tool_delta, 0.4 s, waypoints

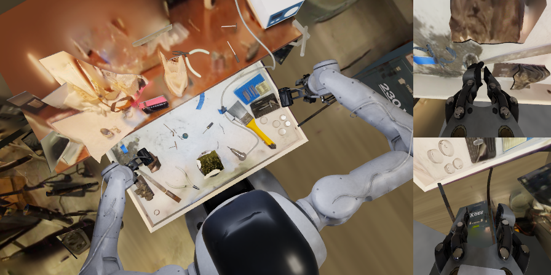R 383 1183 211, 0 100 0, -23 0 97, 60. L -307 1316 -117, 0 100 0, 62 0 -78, 0. Camera 1329, 0 100 3, 100 0 0

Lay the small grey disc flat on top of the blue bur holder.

R500500500500500500501 L496504496500500500518
